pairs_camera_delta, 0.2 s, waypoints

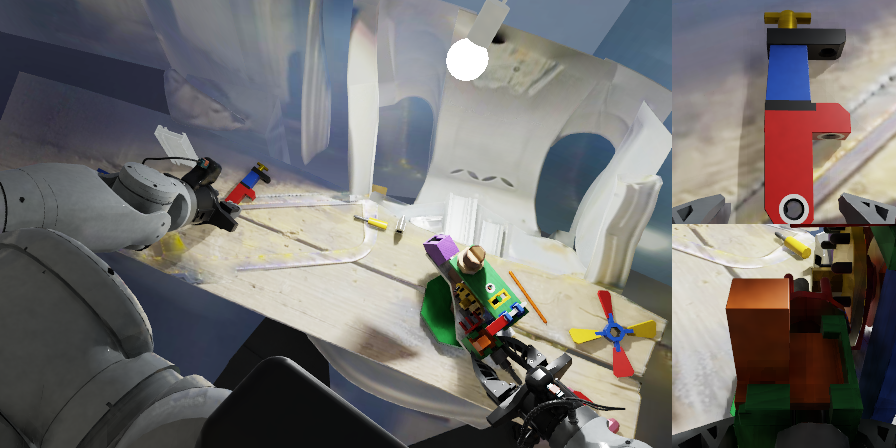R 233 197 878, -50 -49 71, 81 -56 19, 36. L -197 -41 1008, 29 -7 96, 80 56 -20, 41. Camera 972, 0 -33 -94

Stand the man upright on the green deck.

R: rotation rx=+0.1 ry=+0.1 rz=+0.0 grip=-36 | L: position x=+6 y=-5 z=+10 rotation rx=+0.0 ry=+0.0 rz=-0.1 grip=-1
